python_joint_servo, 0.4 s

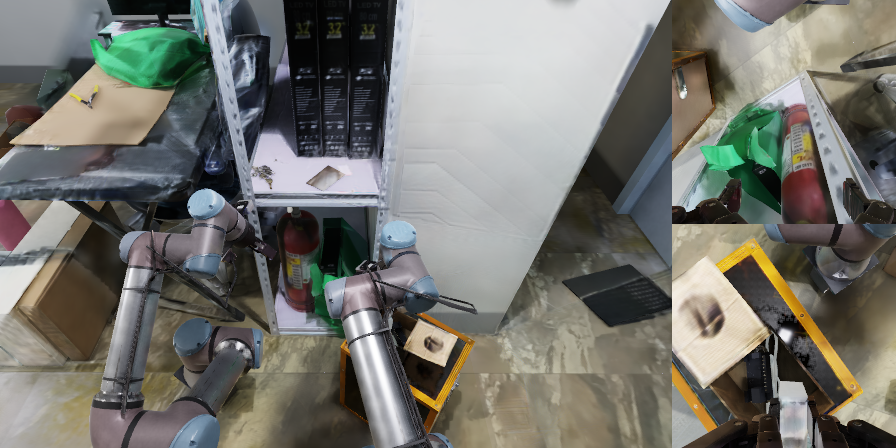R joints -41 -66 -104 -101 90 -4, 306 -161 550, 0 0 -100, -80 60 0, 24. L joints -60 -35 -115 -97 77 28, 258 239 600, 44 0 -90, 0 100 0, 87. Camera -258 -392 1472, 59 41 -70, 58 -82 0
right.servo_j([-0.713, -1.154, -1.812, -1.756, 1.575, -0.065])
right.gripper.move(0.024)
left.servo_j([-1.044, -0.615, -2.009, -1.689, 1.353, 0.492])
left.gripper.move(0.087)

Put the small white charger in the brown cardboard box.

right.servo_j([-0.706, -1.145, -1.911, -1.667, 1.575, -0.128])
right.gripper.move(0.000)
left.gripper.move(0.088)
